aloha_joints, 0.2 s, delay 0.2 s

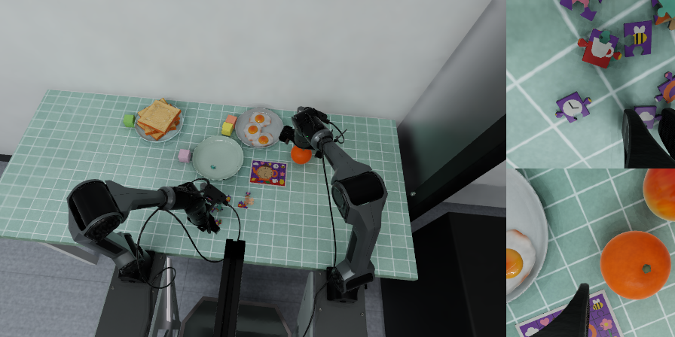R joints 24 112 -87 -13 60 53, 404 -168 101, 23 -10 -97, -40 -92 0, 99. L joints -50 90 -33 -2 36 -16, 138 133 12, 0 -1 -100, -54 -84 0, 20. Camera -153 -37 979, 46 3 -89, 9 -100 2
[-0.875, 1.562, -0.579, -0.034, 0.637, -0.274, 0.20, 0.422, 1.963, -1.514, -0.234, 1.055, 0.927, 0.99]

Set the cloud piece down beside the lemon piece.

[-0.882, 1.488, -0.632, -0.018, 0.773, -0.288, 0.18, 0.422, 1.963, -1.514, -0.234, 1.055, 0.927, 1.00]
